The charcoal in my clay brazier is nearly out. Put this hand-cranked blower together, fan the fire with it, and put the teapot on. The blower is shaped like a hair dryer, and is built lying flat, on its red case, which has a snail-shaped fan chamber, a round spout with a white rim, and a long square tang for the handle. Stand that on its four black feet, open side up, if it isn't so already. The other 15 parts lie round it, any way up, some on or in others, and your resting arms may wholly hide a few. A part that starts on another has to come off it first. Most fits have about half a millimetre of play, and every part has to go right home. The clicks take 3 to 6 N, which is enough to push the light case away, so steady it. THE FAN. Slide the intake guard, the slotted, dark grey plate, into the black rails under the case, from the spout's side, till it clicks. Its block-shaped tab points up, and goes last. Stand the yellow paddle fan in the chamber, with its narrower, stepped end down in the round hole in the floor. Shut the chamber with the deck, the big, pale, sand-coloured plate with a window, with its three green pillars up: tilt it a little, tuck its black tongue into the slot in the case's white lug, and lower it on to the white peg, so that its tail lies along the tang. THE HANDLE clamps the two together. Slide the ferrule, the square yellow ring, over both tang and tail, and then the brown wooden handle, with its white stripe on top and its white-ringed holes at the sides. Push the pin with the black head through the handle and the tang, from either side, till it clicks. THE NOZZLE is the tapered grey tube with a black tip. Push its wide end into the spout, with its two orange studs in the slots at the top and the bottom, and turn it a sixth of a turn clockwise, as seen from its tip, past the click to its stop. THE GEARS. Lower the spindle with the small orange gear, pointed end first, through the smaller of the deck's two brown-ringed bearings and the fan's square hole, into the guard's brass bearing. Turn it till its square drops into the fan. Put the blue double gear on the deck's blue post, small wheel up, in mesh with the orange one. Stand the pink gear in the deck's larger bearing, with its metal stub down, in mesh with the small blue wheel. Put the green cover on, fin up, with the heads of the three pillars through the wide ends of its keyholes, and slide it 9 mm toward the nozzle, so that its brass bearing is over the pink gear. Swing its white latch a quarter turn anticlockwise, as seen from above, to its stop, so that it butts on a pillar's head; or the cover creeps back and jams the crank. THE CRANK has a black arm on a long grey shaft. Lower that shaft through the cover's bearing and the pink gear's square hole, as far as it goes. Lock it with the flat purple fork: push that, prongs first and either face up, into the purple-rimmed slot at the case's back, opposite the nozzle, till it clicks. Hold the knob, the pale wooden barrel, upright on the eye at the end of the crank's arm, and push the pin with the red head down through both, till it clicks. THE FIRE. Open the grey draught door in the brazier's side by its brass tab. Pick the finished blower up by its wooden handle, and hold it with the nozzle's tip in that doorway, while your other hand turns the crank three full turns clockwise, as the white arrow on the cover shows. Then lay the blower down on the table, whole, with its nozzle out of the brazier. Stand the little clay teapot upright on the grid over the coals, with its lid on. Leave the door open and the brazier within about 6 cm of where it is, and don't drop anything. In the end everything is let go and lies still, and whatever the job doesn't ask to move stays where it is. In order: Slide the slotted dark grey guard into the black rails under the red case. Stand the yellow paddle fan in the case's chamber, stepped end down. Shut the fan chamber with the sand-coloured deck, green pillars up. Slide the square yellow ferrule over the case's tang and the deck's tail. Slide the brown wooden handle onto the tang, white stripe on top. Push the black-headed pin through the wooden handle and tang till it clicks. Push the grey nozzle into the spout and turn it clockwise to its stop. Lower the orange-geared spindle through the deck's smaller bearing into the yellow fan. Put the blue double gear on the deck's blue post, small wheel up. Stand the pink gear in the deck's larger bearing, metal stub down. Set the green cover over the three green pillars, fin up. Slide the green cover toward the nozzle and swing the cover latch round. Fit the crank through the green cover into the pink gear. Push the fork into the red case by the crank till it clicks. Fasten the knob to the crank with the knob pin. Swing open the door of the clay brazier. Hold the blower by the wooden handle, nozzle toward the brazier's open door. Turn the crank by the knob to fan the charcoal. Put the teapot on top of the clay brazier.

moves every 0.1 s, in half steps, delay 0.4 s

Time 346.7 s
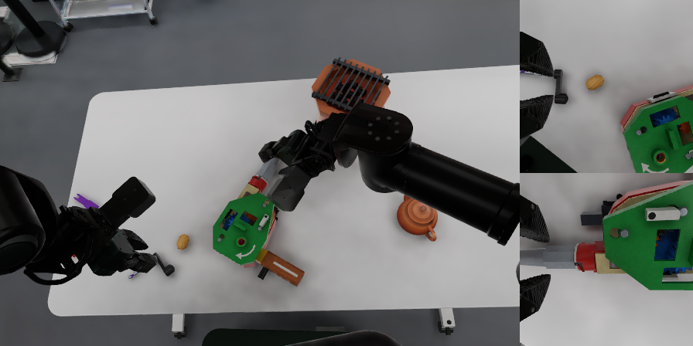C565 R489703346457586527428449548039e577623271 L424694296513599511563501422024e369595240

L485522494493502505500
L489520494495502503500
L488518496
L489516494496502501500
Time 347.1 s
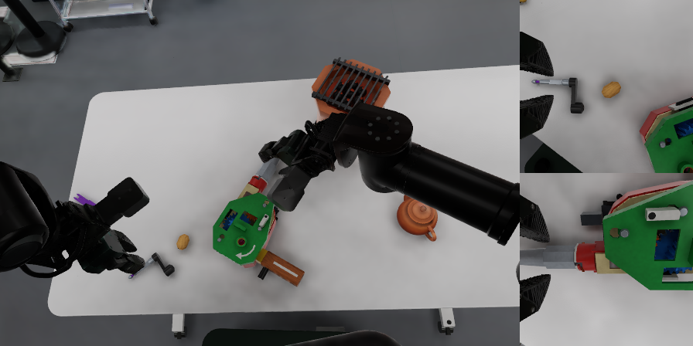C565 R489703346457586527428449548039e577623271 L419696296510599508561500420024e369595241

L489516494
L488516496495502503500
L494512497
L498506498
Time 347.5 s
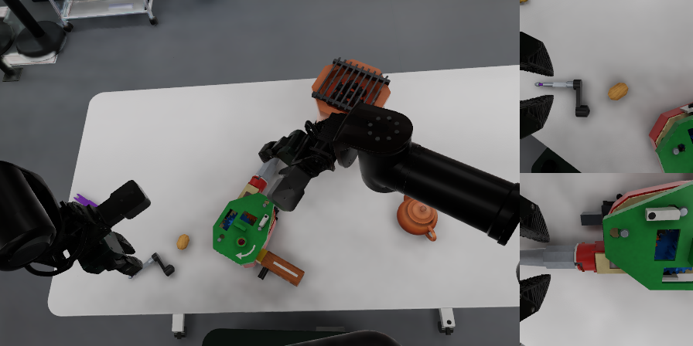C565 R489703346457586527428449548039e577623271 L417700295508600505559499419024e370596243

L498504498
L498504498
L498504498
L499504496
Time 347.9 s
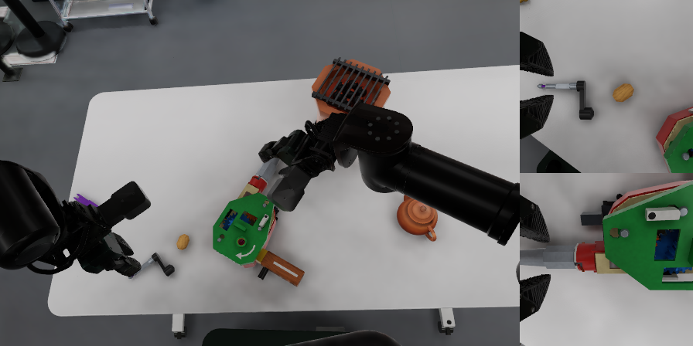C565 R489703346457586527428449548039e577623271 L416701295506600504558499419024e370596243

L498502498
hold
hold
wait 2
L500522500
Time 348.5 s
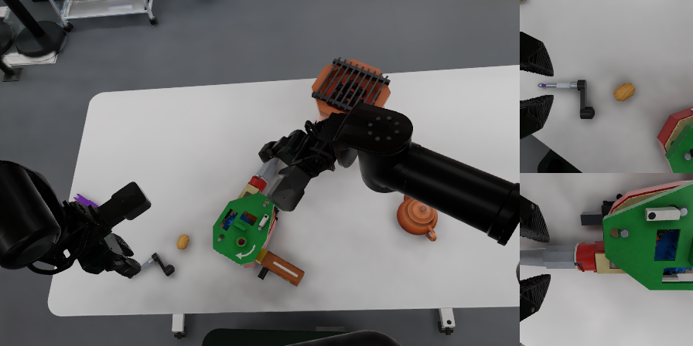C565 R489703346457586527428449548039e577623271 L416702295506600503558499419024e371597244

L502540500502500500500
L501542496
L501534496
L500528502
L500524502
L500520500
